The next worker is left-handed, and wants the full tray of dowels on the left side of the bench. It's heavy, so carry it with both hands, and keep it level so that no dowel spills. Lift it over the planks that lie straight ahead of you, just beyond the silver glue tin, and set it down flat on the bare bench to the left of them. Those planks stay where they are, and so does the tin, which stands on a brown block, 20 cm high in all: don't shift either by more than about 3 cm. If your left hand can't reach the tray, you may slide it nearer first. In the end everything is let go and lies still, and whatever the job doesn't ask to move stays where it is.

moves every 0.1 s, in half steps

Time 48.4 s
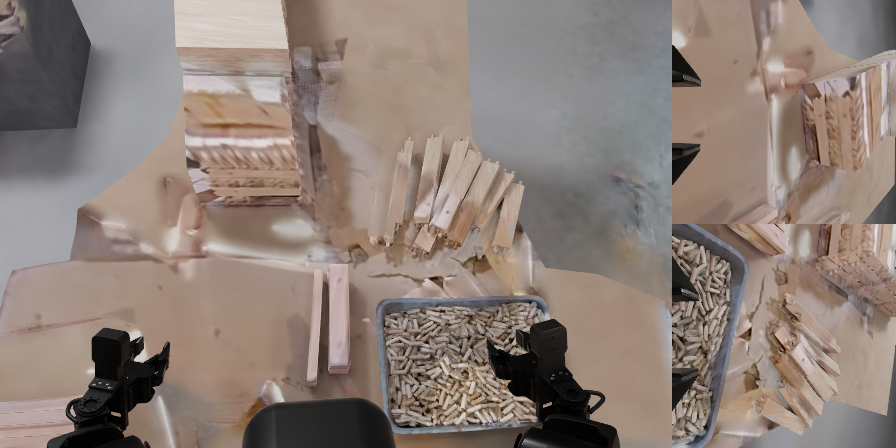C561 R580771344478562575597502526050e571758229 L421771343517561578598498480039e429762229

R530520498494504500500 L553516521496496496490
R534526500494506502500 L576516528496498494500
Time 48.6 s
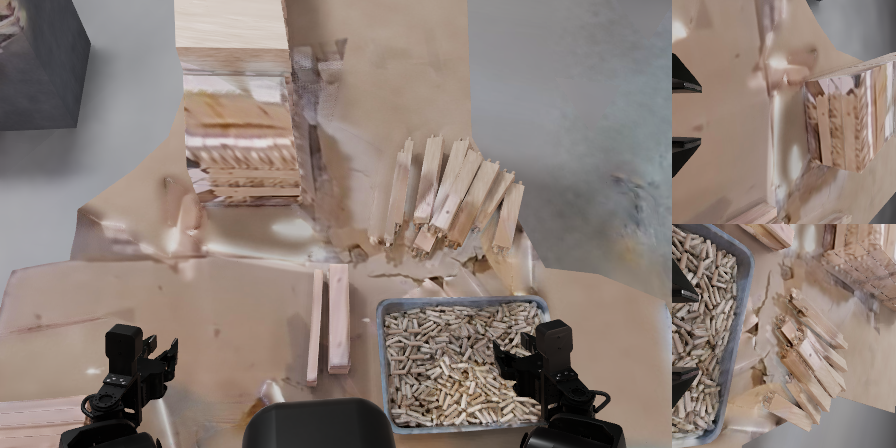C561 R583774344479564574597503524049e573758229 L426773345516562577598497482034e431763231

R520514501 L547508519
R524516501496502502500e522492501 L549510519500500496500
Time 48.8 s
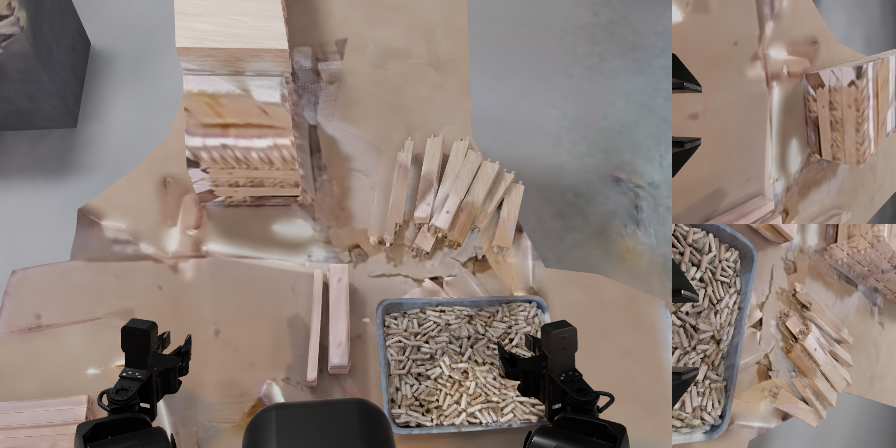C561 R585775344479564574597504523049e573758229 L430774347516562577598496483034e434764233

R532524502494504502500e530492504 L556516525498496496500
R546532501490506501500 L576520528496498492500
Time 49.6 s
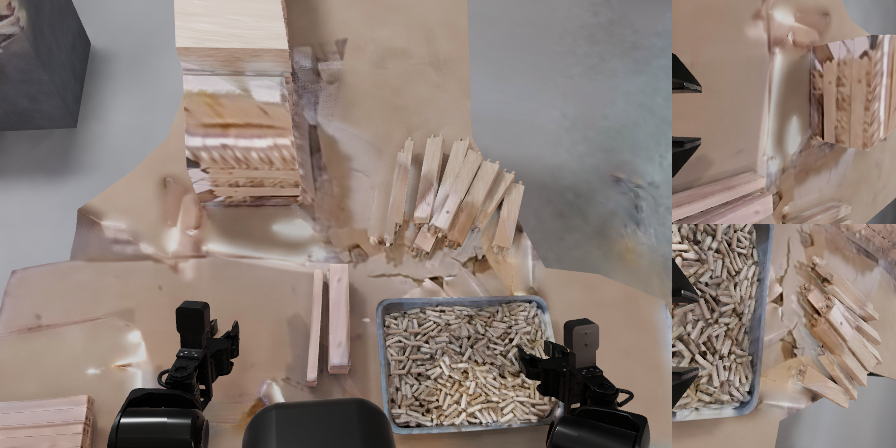C561 R597785345482570569598509517049e580757232 L451780355515565575599490488034e440765242

R532524502494504502500e526490506 L557518517494498496500
R544532499492506502500 L571520520494498494500
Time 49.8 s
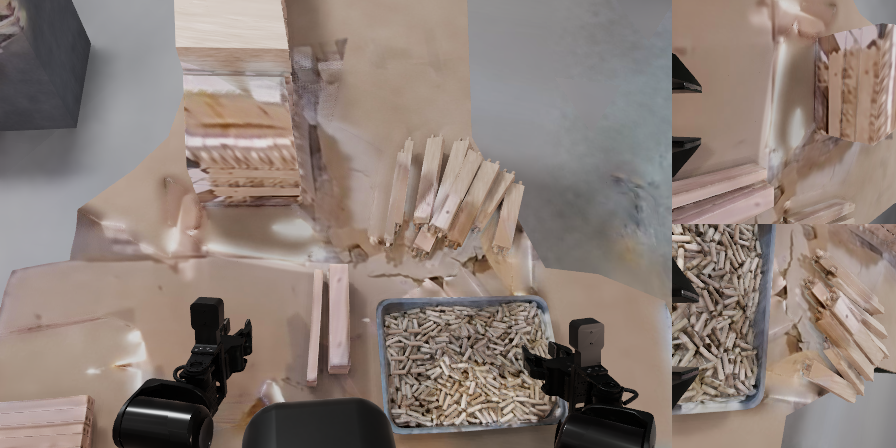C561 R600788345482572567598510515049e582756233 L458782357516566573599488490034e440765244

R524520501494504502500 L541510514
R524516505496504502500 L545512507494498498500
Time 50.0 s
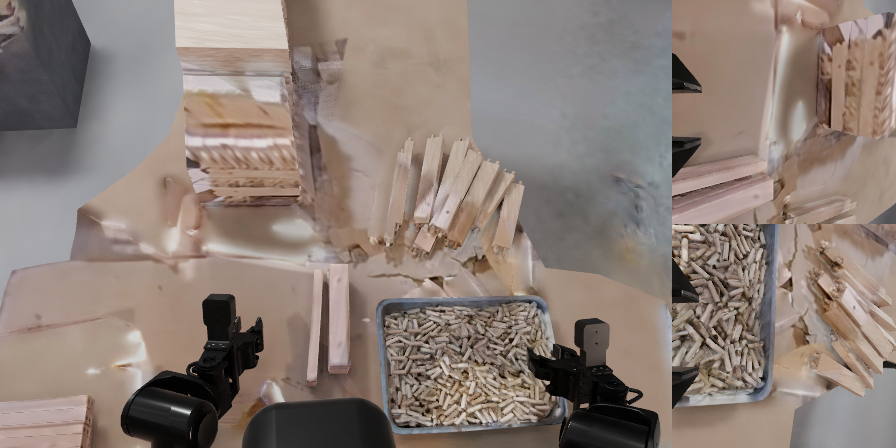C561 R603790345483573566598511513049e583756234 L462783358515567572599487491034e440765246

R532524504494504502500 L558516507490496499500e496500534
R540530504492504504500 L573520510488498497500
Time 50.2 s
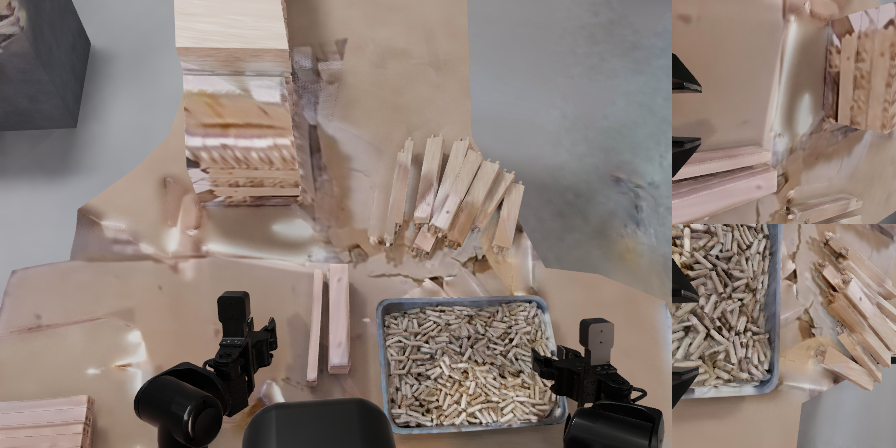C561 R606793345483574565599513511049e585755235 L468785358515570570599486493034e440765249

R524516503 L541514508492500498500
R524516503496504502500 L546512501490500497500
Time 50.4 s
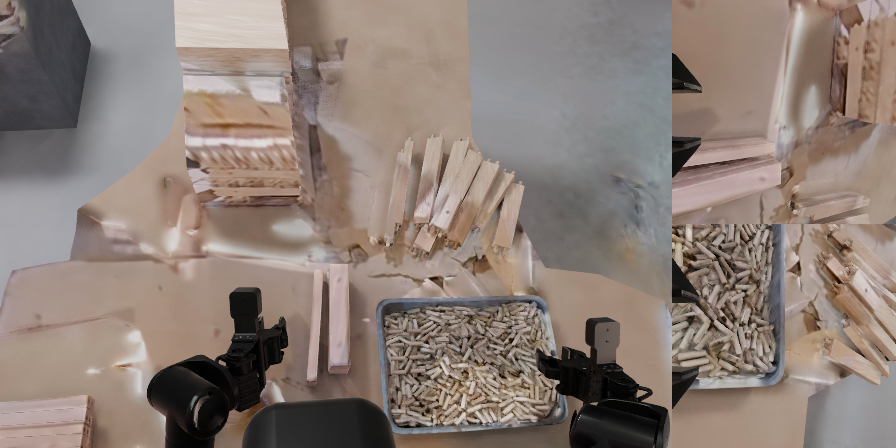C561 R609795345483575563599514510049e586755237 L473787359515572568599485494034e441765252

R530524504494506502500 L560514496486498497500e494498534
R538530504492506502500 L576518496484500497500
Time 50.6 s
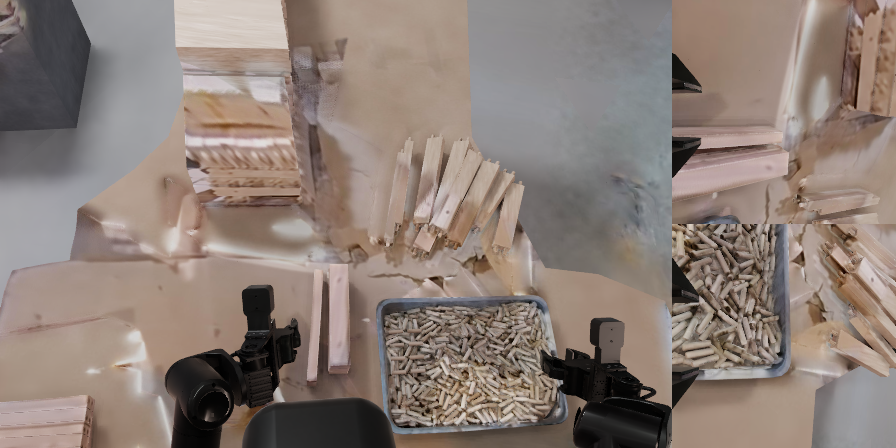C561 R612798345484577562599515507049e587755238 L479788358515576564599483496034e441765255

R524516505 L544514497490500501500
R518514503496502502500 L548512493488500499500
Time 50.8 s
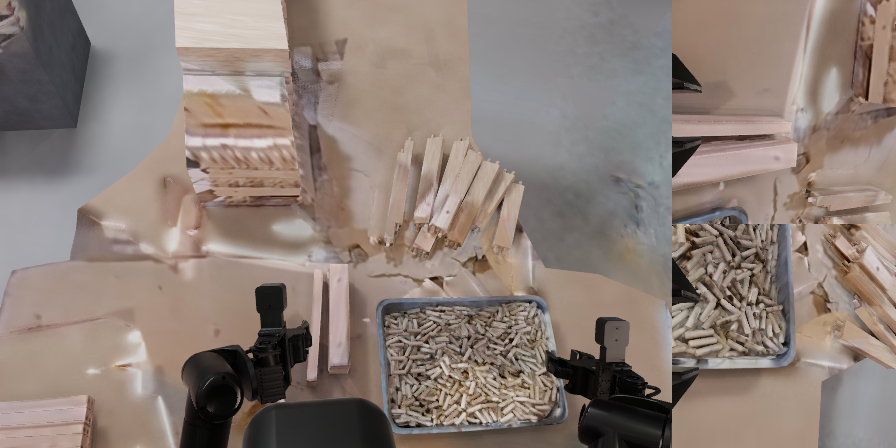C561 R615800345484578561599515506049e588754240 L483790357515578561599483497034e441764258

R522518503496502502500 L559516486484500497500e496494536
R528522502494504502500 L575518484480502497500
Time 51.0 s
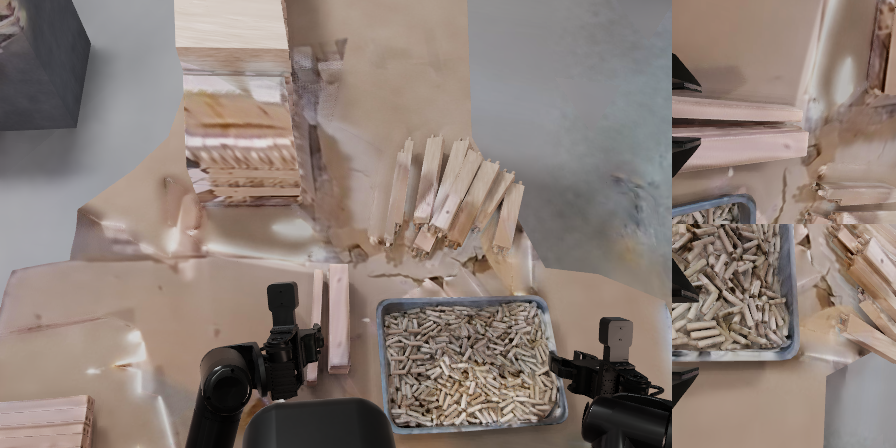C561 R617802345484579559599516505049e589754241 L490791356516582555598482498034e442764261

R516512503 L543514489488502501500
R510508503 L545512489488502499500e500494528
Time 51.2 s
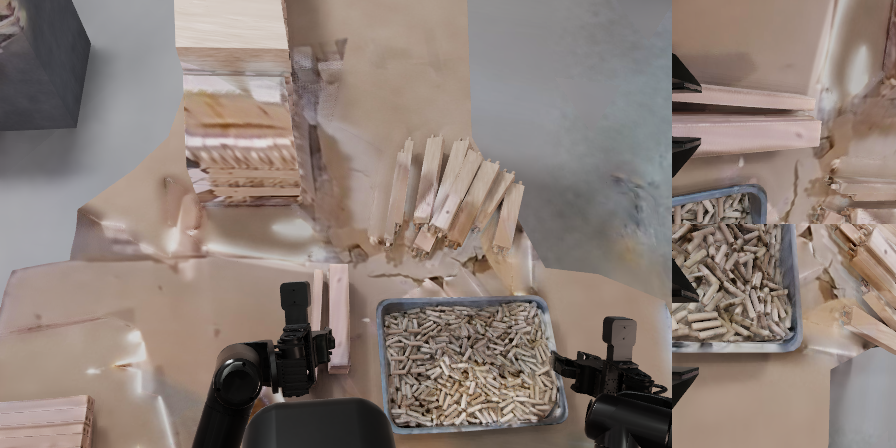C561 R619803345485579559599516504049e590754242 L494792355517584552598482498034e442764263

R510510501498502502500 L557520485484500499500e498492534
R514512501 L569526480480502499500
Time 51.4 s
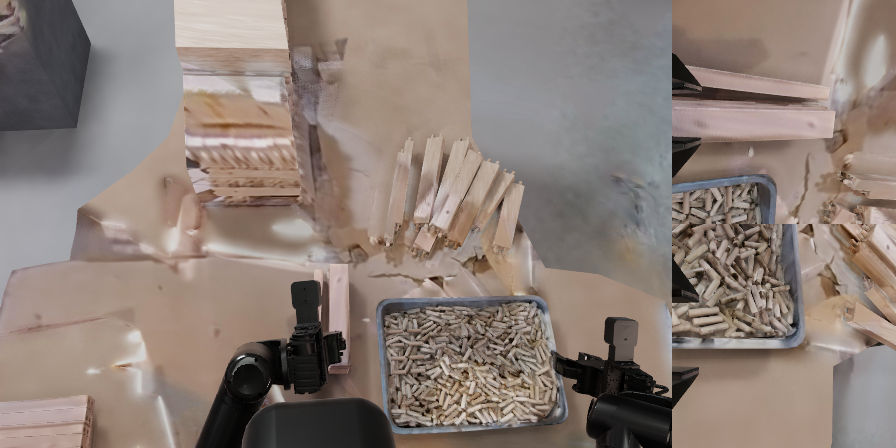C561 R620804345485580558598517503049e590754243 L500795353517587546598481500034e442763267

R508506504 L543516487488502501500
R502502502 L541518488488502501500e502492526
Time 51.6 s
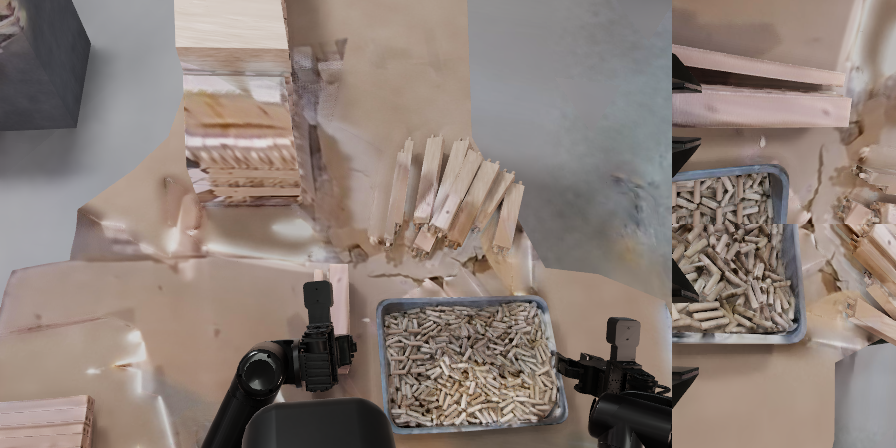C561 R621805345485580558598517502049e591754243 L505796351517589542598480501034e443762270

L553526481484500499500e498488534
L563534474482502501500
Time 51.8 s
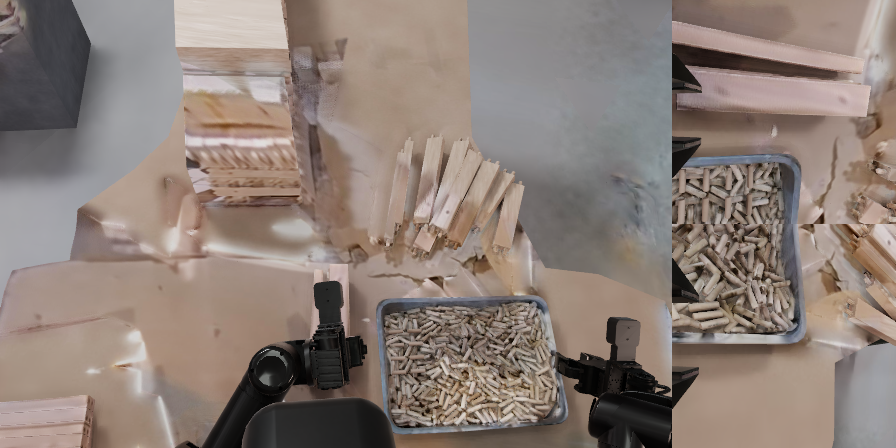C561 R621805345485580558598517502049e591754243 L510799349518591536598480503034e444761273

L539522484490504501500
L535520484492504500500
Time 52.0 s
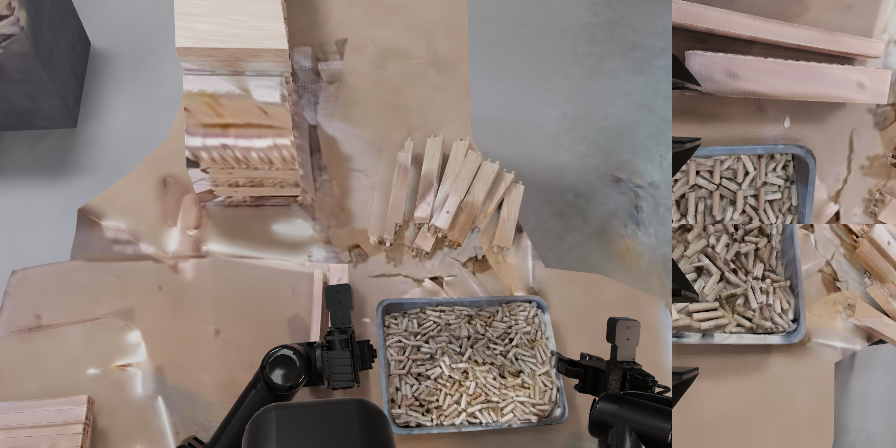C561 R621805345485580558598517502049e591754243 L513801348518593533598480502034e445760274

L535524484490502501500e498488528
L539526480488502501500e498486532
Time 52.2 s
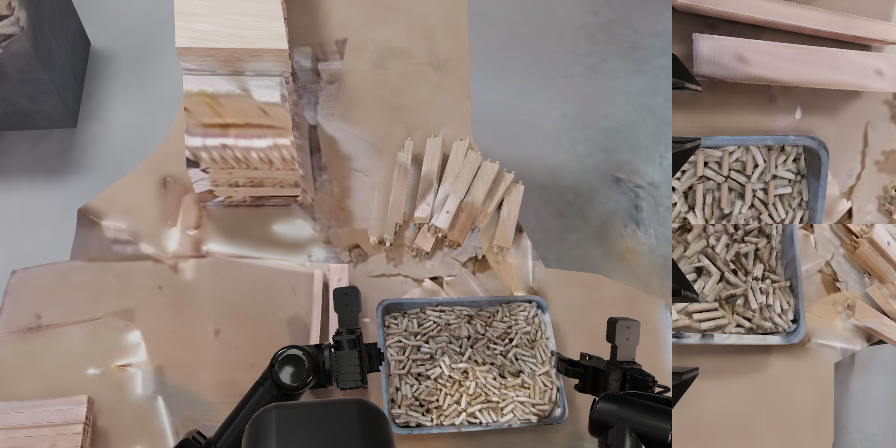C561 R621805345484580558598517502049e591754243 L518804345519594529598480503034e445759277

L527520486492502500500
L519516491494502500500
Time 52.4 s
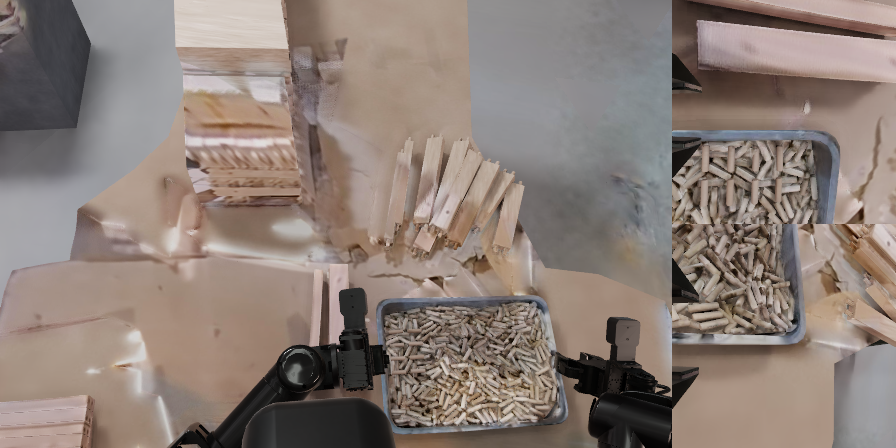C561 R621805345484580558598517503049e591754243 L520806344519595526598480503034e445758279

L519512491494502500500
L518510493e492488527
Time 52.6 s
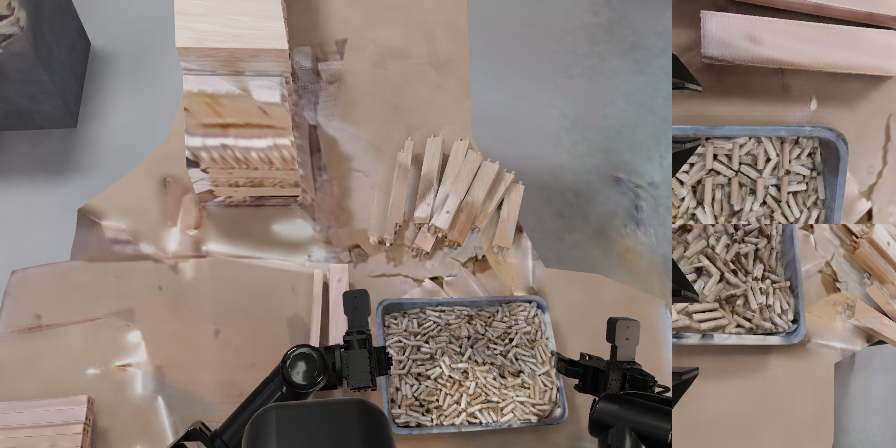C561 R621805345484580558598517503049e591754243 L522807343519595524598480503034e445757281

L516508493496502500500e488488527
L506508496
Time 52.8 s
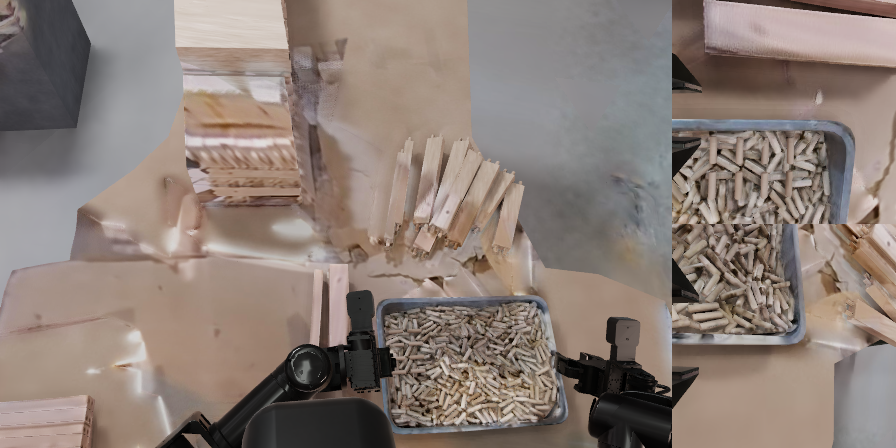C561 R621805345484580558598517503049e591753243 L523808342519595523598480503034e444756283

L508506498
L508508496498502500500
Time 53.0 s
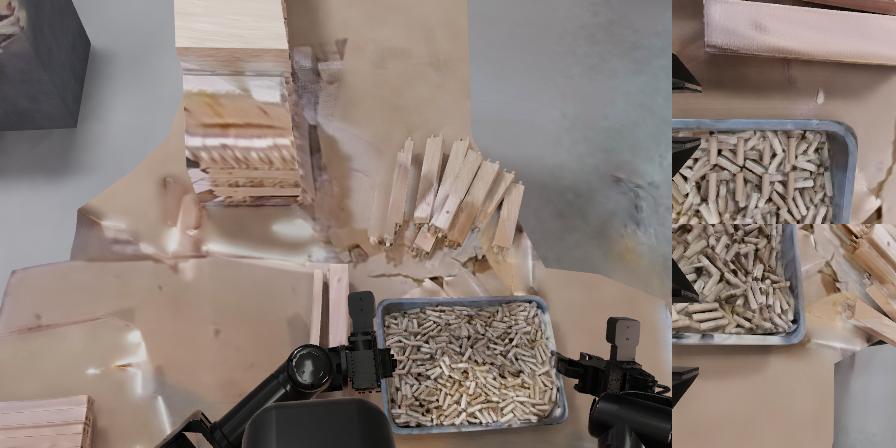C561 R621805345484580558598517503049e591753243 L524809342519596522598480502034e444756284

L510506495e488486527
L510506495496500500500e482482533
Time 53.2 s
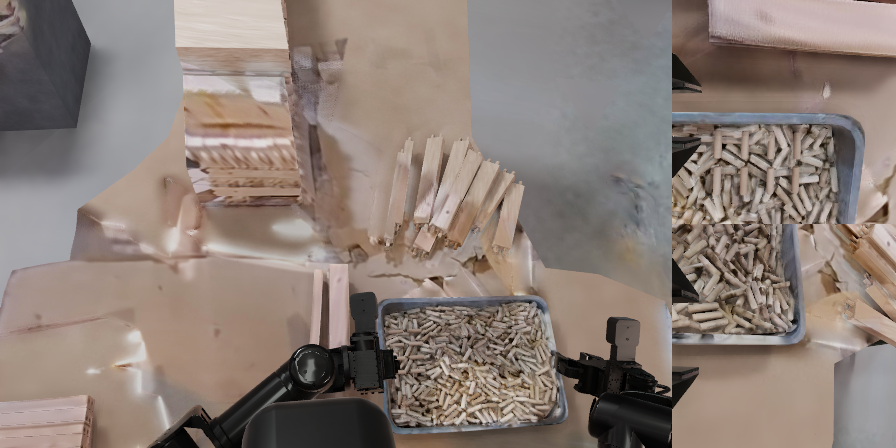C561 R621805345484580558598517503049e591754243 L525809341520596521598479503034e444755285

L500504502
hold
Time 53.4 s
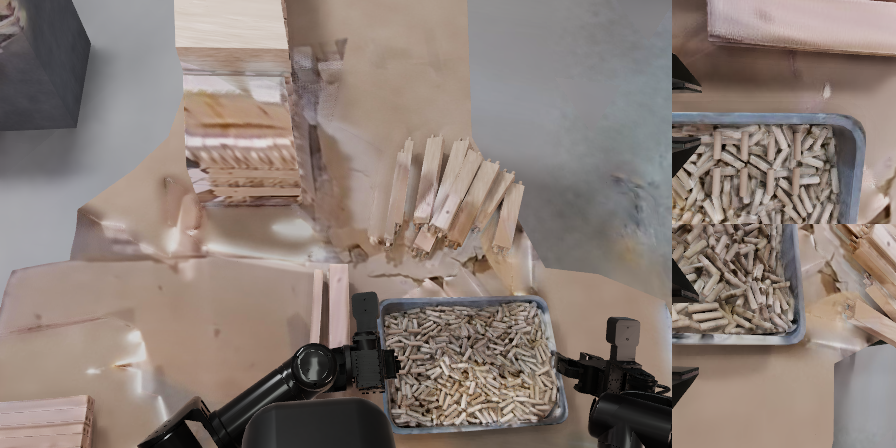C561 R621805345484580558598517503049e591754243 L526809341519596520598480503034e443754287

hold
hold
hold
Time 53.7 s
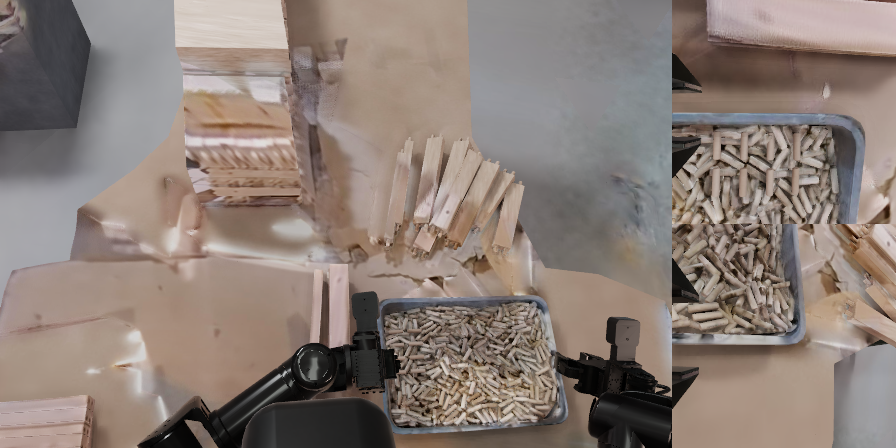C561 R621805345484580558598517503049e591753243 L525809341519596520598480503034e443754288

R501502510500500502471 L502504494498500500490
R501506520500500504471 L503506488496502500490
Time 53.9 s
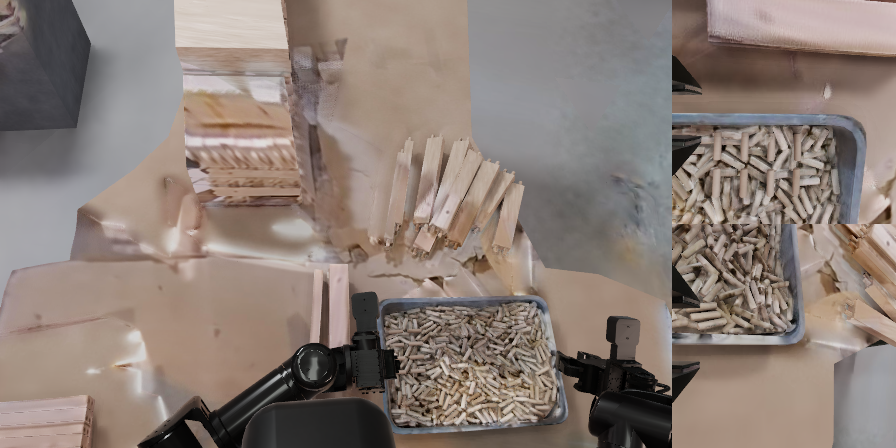C561 R621805347484580558598518503032e591753245 L525810341519596520598480503028e443754287

R503510546502500508480 L506510472492502500493
R502516564505502510495 L510514457488502503500e495492514
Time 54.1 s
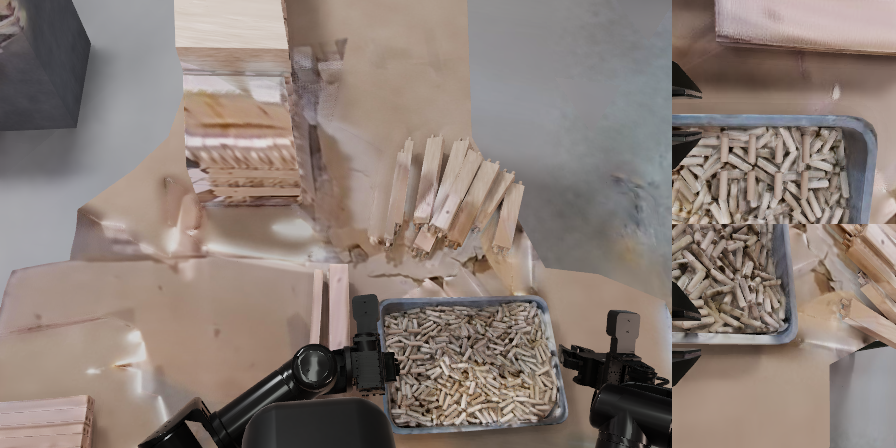C561 R621807351481579559598521503021e592753249 L526811338519597516598481503024e443754288

R501508546504502506500 L510510467490502503500e489486523
R501510546502502506500 L503510480494504504500
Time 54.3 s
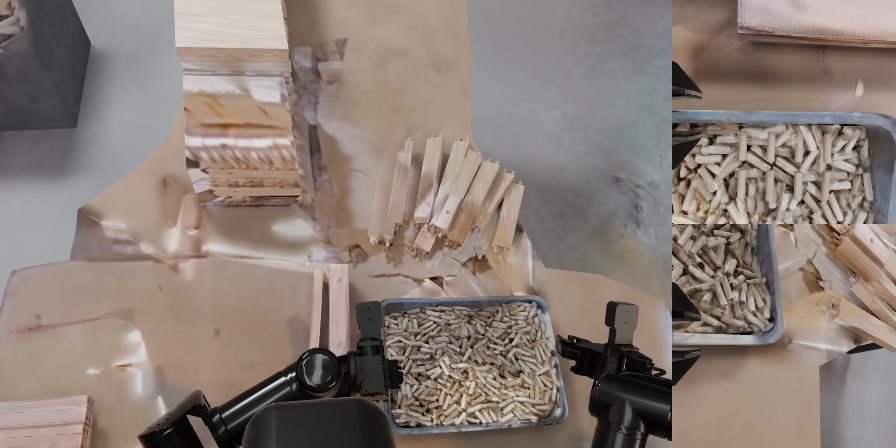C561 R621808356480577560597523502021e592753254 L527812335518598513598482503024e442753289

R503514554502502508500 L505512478492502502500
R502512560505500510500 L506516472492502502500
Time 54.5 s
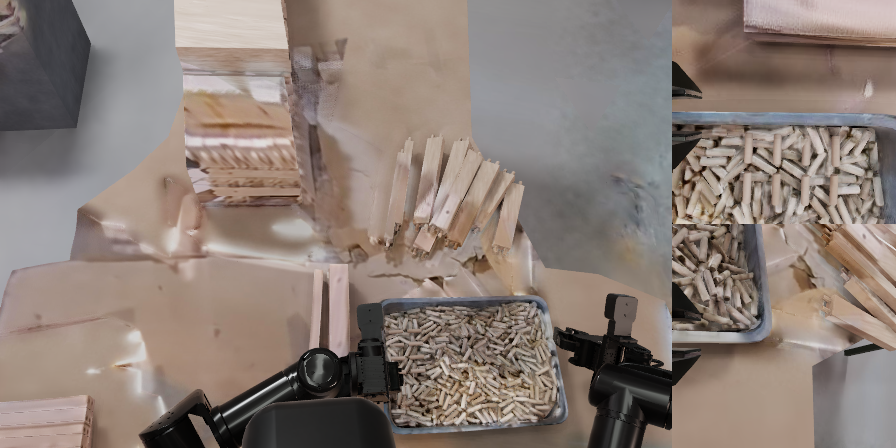C561 R622809362478576561596526502021e592753258 L527813333517598510598483503024e442752290

R502506534504500506500 L507508480e493486518
R499512522 L507514488e490482527
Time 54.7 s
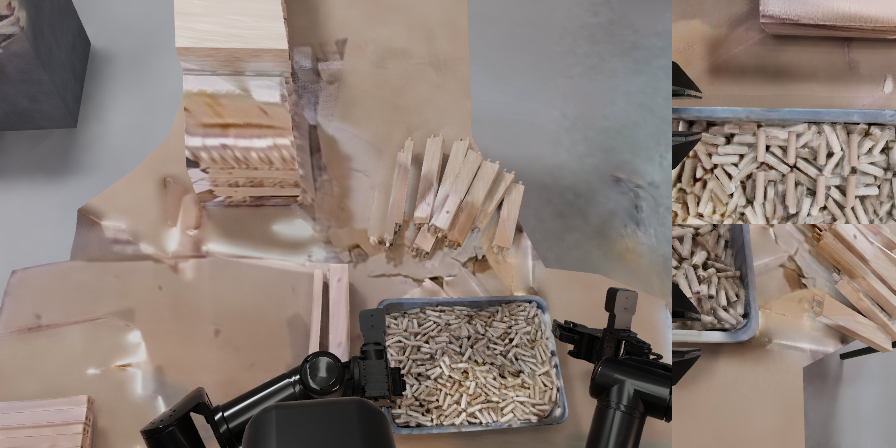C561 R622810365477575562596528503021e592752262 L528814330517598508598482503024e442752291

R497520520500500502500 L500518502
R493520522500500504500 L502522498498502502500
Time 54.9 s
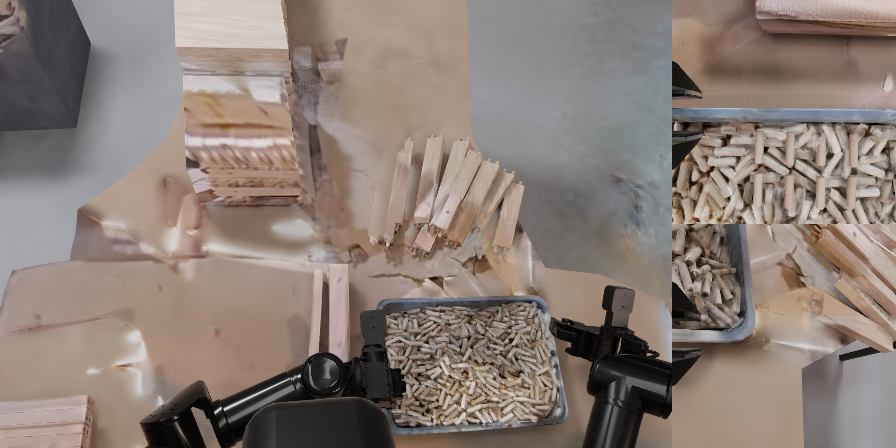C561 R621812367476575562596529503021e592752264 L528817331517598508599483503024e441750293

R497512512 L502512498
R496510506 L504506500e497488516
